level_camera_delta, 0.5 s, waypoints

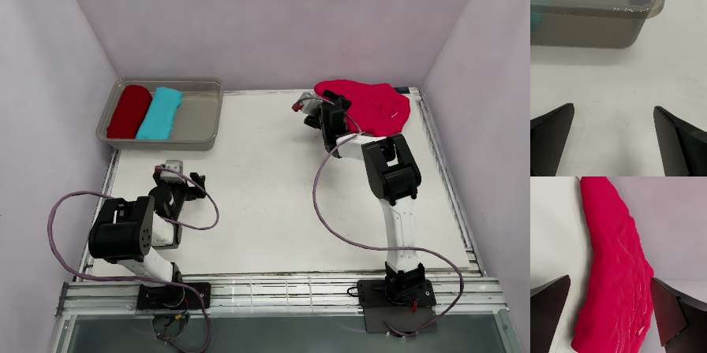R 213 862 783, 1 29 96, 47 -85 25, 82. L -268 889 524, 12 18 98, 99 -9 -10, 82. Camera 956, -2 86 51, 100 3 0

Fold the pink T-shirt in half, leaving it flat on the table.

R490494504501498500500 L500500500
